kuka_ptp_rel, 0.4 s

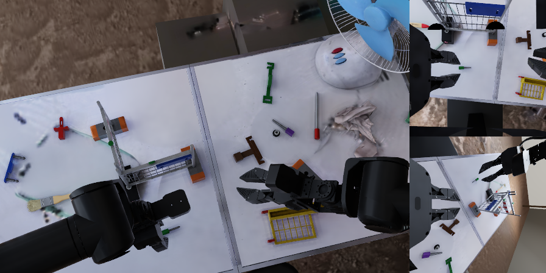R joints 6 -74 30 -136 -49 32 -2, 340 -149 101, 42 52 -74, 81 -59 5, 22. L joints -75 40 -98 -121 52 73 -16, 307 82 53, -1 -13 -99, -100 -1 1, 31. Camera 150 21 1112, 32 -11 -94, -33 -94 0

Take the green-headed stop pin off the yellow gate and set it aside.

R: GRIP(22.9)
L: PTP_REL {A1 -0.85, A2 -0.18, A3 -1.09, A4 0.45, A5 1.04, A6 -0.78, A7 0.83}
L: GRIP(32.0)
